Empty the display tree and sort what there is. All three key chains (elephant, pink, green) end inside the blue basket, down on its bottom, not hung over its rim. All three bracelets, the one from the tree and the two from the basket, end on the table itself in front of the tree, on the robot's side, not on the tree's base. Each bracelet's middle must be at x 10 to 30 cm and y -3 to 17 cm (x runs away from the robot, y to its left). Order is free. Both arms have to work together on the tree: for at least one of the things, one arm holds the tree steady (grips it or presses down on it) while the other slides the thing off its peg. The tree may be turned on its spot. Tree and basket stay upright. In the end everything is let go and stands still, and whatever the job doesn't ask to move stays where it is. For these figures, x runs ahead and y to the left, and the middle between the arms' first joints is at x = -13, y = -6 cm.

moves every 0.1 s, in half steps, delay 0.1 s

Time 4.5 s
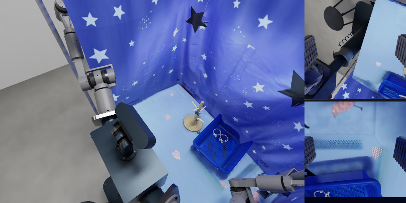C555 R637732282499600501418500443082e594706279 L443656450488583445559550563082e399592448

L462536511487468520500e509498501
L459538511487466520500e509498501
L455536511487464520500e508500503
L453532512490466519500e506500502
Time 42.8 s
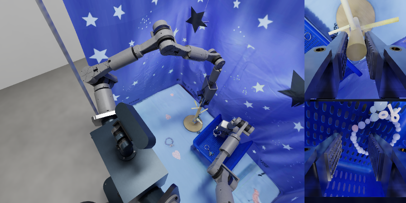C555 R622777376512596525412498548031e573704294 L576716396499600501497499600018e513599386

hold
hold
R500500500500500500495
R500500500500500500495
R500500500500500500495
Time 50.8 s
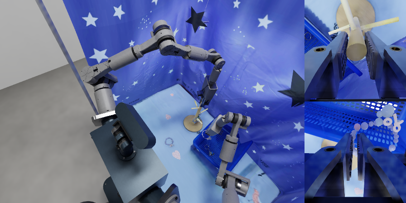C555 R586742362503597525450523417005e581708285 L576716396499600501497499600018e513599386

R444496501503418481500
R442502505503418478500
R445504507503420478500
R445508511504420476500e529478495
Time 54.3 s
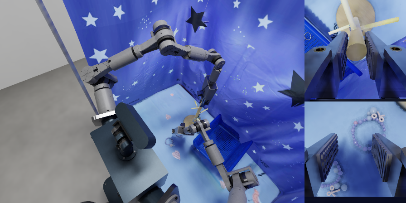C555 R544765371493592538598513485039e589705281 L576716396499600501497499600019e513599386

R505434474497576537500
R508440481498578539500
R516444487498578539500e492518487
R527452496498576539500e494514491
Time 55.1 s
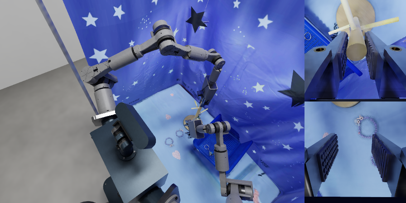C555 R556743368488589544506545411039e585713277 L576716396499600501497499600019e513599386

R560480525493576543500e497498508
R562478526493576543500e506490509
R567480525490574544500
R562484529492572545500
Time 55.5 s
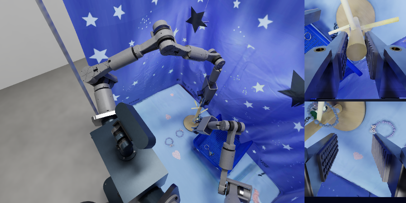C555 R569740373485587546442530425039e583713278 L576716396499600501497499600019e513599386

R557488530493570543500
R539508535494554534500e502490511
R524526540495540526500e509490504
R513536528496522514500
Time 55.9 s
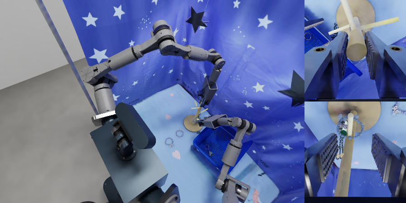C555 R580739381483585550408505460039e581712282 L576716396499600501497499600019e513599386

R499536523498506503500
R495520511
R496506502e514498493
Re517498492
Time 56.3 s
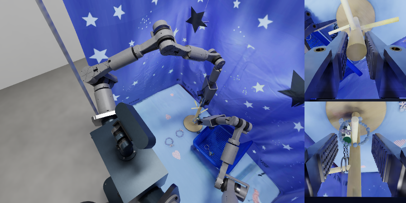C555 R580745385482585549406500466039e580712282 L576716396499600501497499600019e513599386

hold
hold
hold
R498512506500500500540
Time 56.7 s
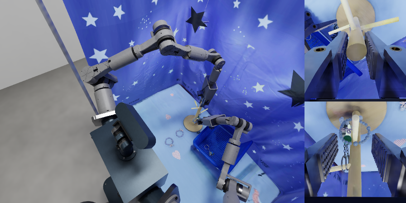C555 R580745385483585550406501466039e582711282 L576716396499600501497499600019e513599386

R494522513500500500540
R489540524500500500531
R486552532500500500512e508496498
R486552529e516492498
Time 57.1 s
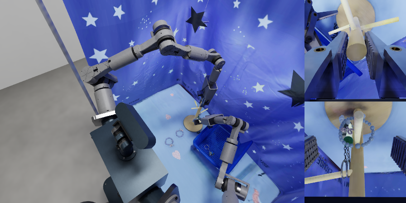C555 R579751389483585550406501466078e580711283 L576716396499600501497499600019e513599386

R495546523
R493532517
R492522512
R496510507e514492497
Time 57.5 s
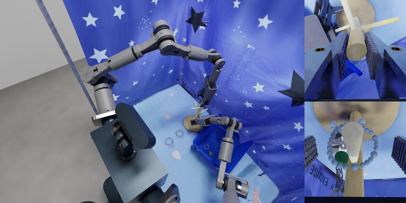C555 R577760393483585550406500467079e581710283 L576716396499600501497499600019e513599386

Re518492495
R506500499
hold
hold
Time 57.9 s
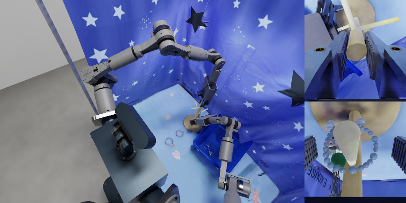C555 R577760394483585550406501466079e583709283 L576716396499600501497499600019e513599386

R500500500500500500493
R500502500500500500493
R499502502500500500487
R499500502500500500487e521490494
R500500500500500500487e526488493
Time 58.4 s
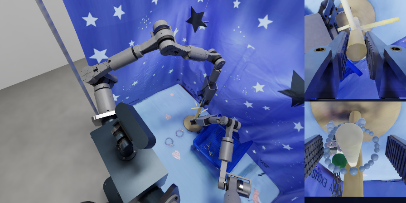C555 R576760394482585550406501466065e583709283 L576716396499600501497499600019e513599386

R506500499500500500487
R503502499500500500487
R498500499500500500487
R498500499500500500487
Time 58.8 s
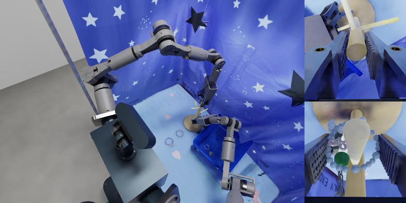C555 R577760394483585550406501466051e586708282 L576716396499600501497499600019e513599386

R500500500500500500493
R503488488500500500495
R508476477500500500495
R516474458500500500507
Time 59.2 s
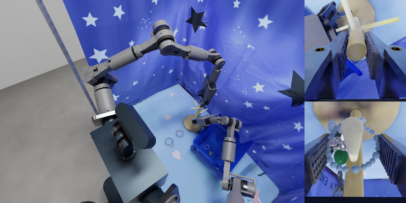C555 R577758393483585550406501466051e587708281 L576716396499600501497499600019e513599386

R521476442
R524478442
R523478448
R515464467499494497500
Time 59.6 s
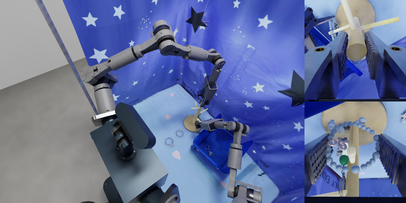C555 R581753382482585549406501465051e592710274 L576716396499600501497499600019e513599386

R508448484499490494500e507484514
R491444496498488492500e495480530
R473446501498486492500
R439462505497482491500
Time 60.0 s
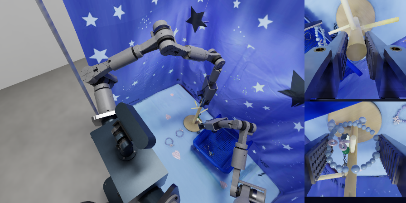C555 R581743378482587547408503460051e594708275 L576716396499600501497499600019e513599386

R414476510495478489500
R387488511495476489500
R377494512495476489500
R372502512495474489500
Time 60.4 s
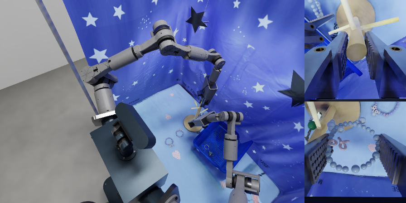C555 R562739379482590541417508445051e588703284 L576716396499600501497499600019e513599386

R374504513497474491500
R391516509496478492500
R409524507496482492500
R441548502498488496500
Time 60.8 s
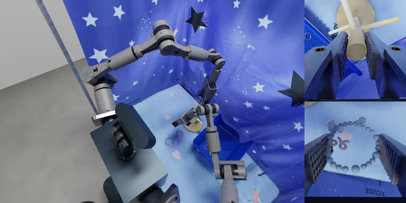C555 R538742381482592535427511432051e577701293 L576716396499600501497499600019e513599386

R463566497498492499500
R492592490e505528474
R502604489e513532466
R508594491
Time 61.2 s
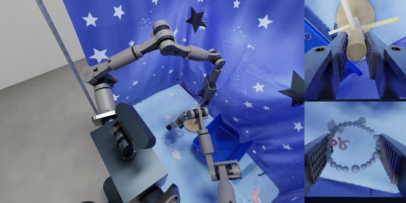C555 R531756382481592534431512428051e574704291 L576716396499600501497499600019e513599386

R501576496
R483552511
R468534522e482486519
R463526526e485478526
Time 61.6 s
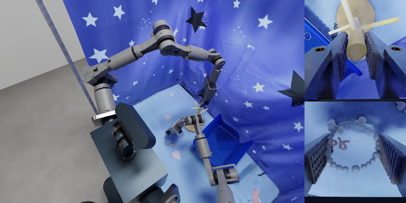C555 R531771383482593533431512429051e572708289 L576716396499600501497499600019e513599386

R471524526
R477524521
R481526514
R491516506
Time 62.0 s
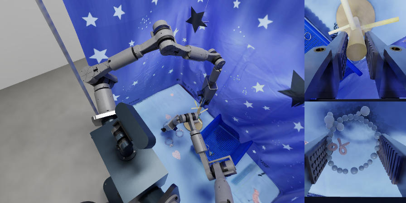C555 R524775389481592534432513428051e570704294 L576716396499600501497499600019e513599386

R501506498
hold
hold
R501502498500500500518 L500498500500510500500
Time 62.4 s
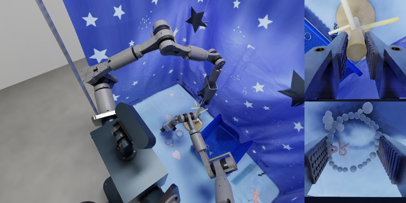C555 R523776389481592534432513428051e570701295 L576716396499600501497499600019e513599386

R501502498500500500518 L500496500500520500500
R500502500500500500514 L501494498500534500500
R499500502500500500505 L500494500500544500500
Re508486506 L500498500498550499500
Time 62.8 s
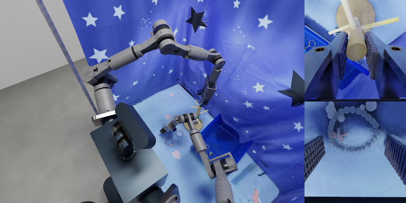C555 R524777388482593533432512428067e571701295 L576716396499600501518499598019e513599387

Re510486507 L501500498498554499500
R505480496 L499500497500556500500
R508462488 L498500499500558500500
R508430488502504501500 L501498498500560500500
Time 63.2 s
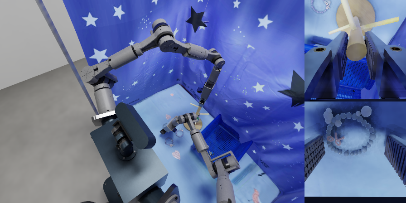C555 R524776387482593532432512428067e573699295 L576716396499600501557500582019e512598390

R509408487502508504500 L501498498500562500500
R508388491503510507500 L499500497500560500500
R511378491503512507500e513484506 L501500498498558499500
R524392485503512507500e511500495 L500500500498556499500
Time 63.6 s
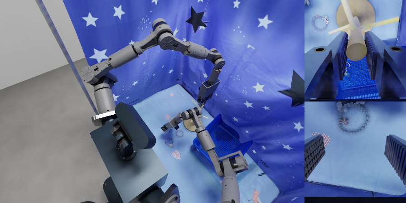C555 R526756384481592534427510433067e580696295 L576715396500600501588500547019e512598393

R534414477503512507500 L500500500500554500500e500500500
R561446459503514507500 L501500498500552500500e503502495
R581464446503512507500e540542447 L500502500500548500500
R603478434502514508500e532560433 L500502500500536500500
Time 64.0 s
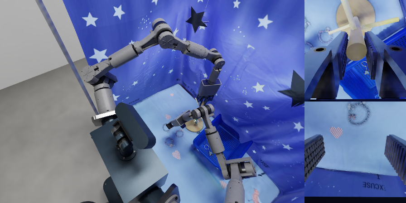C555 R535739377480591537420507440067e587696290 L576716396501600500600499508019e512598395

R604484430501516510500 L499502497500524500500
R598490435500514507500 L498504499500512500500
R588490443501512506500e508546445
R566494455501508506500e483550465
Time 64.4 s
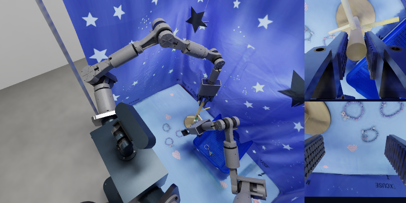C555 R556736363479589540415503448067e595705277 L577716396501600500600499492019e512598396

R538494472501506506500
R520498487
R507500497e492508497 Le502502489
Re489508502 Le502502489
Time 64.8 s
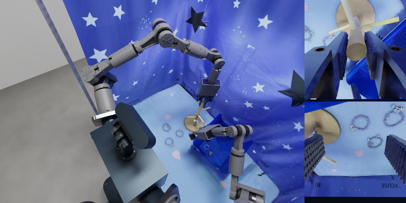C555 R564735357478589540413500452067e594711272 L577716396501600500600499492019e512598396

hold
hold
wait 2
R499496509505500503500e494508498
R496490528513498509500e475522498
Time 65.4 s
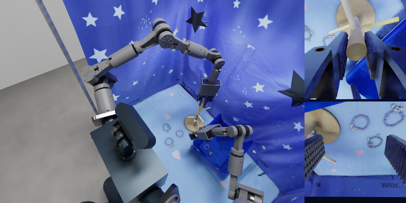C555 R564735358478588541413500451067e591712272 L577716396501600500600499492019e512598395

R496484553522498517500e451536499
R505482568532502521500e431546500
R526486570534508520500e416550497
R547498560533514519500e410546498
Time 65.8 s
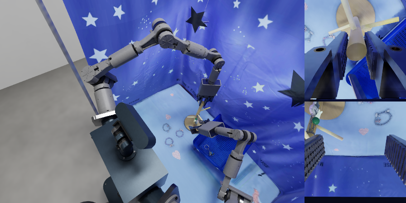C555 R565730370468575558413501451067e581719272 L577716396501600500600499492019e512598395

R561514545529518517500e410540495
R566528527524520514500e420532495
R557532511518518509500e437522494
R537526503508512506500e462512496
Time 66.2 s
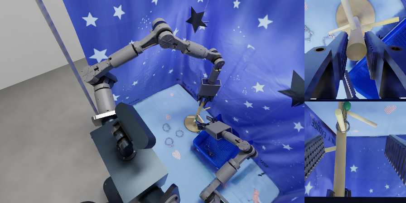C555 R578733379470558576407502462067e565727271 L577716396501600500600499492019e512598395

R513512499501506503500e486504500
hold
hold
hold
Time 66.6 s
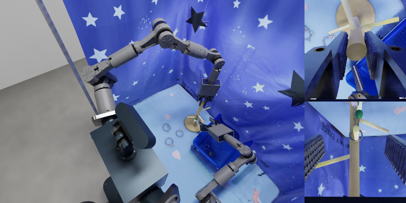C555 R582736379473556578406501467067e560728271 L577716396501600500600499492019e512598395

hold
R495506511502500501476
R492514523502498501476
R485528538500498500483e521500490
R481536547e528500487
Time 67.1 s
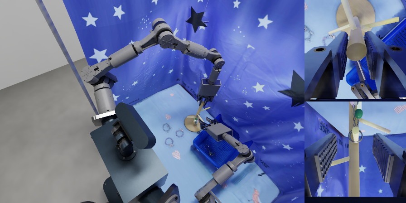C555 R581738382472556578406500467039e560728271 L577716396501600500600499492019e512598395

R482538541498496499506
R483530539
R487520530
R488514521e534498484
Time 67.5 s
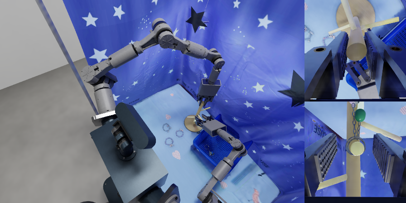C555 R578745391471556578406500465042e563727271 L577716396501600500600499492019e512598395

R495508511e538500479
R504508498
hold
hold
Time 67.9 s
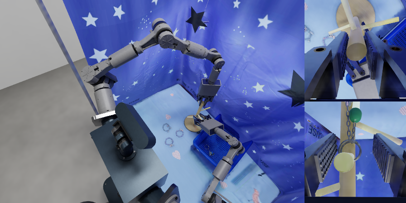C555 R575746393471556577407500464042e567727269 L577716396501600500600499492019e512598395

hold
R500500500500500500495
R499500502500500500495
R499500502500500500495e534498482
R500500500500500500494e544498477
R502504497499500497494
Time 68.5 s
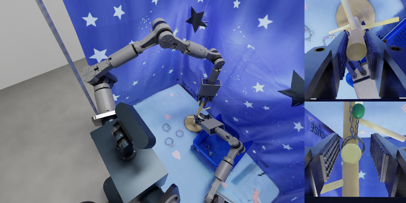C555 R576746394471556578406500465035e570727268 L577716396501600500600499492019e512598395

R501502498498500499494
R500502500500500500494e524496489
R500500500500500500495e524496489
R499502497498500499494
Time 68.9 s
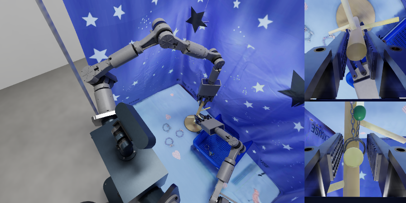C555 R577746393472556578406501466026e574726266 L577716396501600500600499493019e512598395

R500500500500500500494
R500502500500500500495
R500502500500500500495
R503492488500500500507
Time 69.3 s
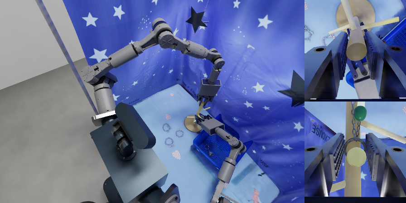C555 R577746393472556578406501466024e576726265 L577716396501600500600499493019e512598395

R509484475
R512486467e538500465
R514492464e542500458
R514500476
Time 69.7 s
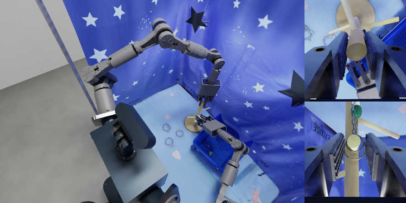C555 R578743389472556578406501465024e579726261 L577716396501600500600499492019e512598395

R504500493
hold
hold
R507498483
R512494467
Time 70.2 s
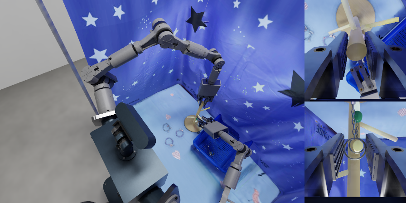C555 R579743386472556578406501465024e582727258 L577716396501600500600499492019e512598395

R518490454
R521486449
R516474465492496494500e543480490
R509458482486494488500e557458523
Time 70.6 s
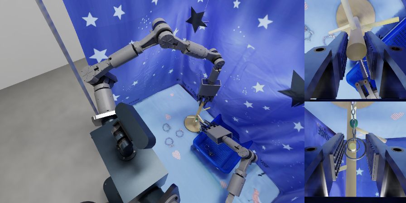C555 R582741377471558576407500464024e586726253 L577716396501600500600499492019e512598395

R512440489482492483500
R517438485476488482500
R539454470474486478500
R558472457472486477500
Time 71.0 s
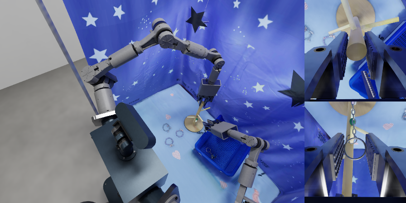C555 R585730372473572564410505457024e599714260 L577716396501600500600499492019e512598395

R567506446467484478500
R568530444466484480500
R564564447461482479500
R560586449459478478500
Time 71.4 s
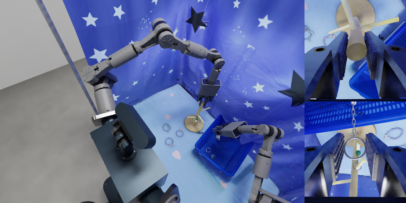C555 R598735361480589540417506445024e609700266 L577716396501600500600499492019e512598395

R545592458463480483500
R538592468469484485500
R511588491482490491500
R492580509492498497500e467528517
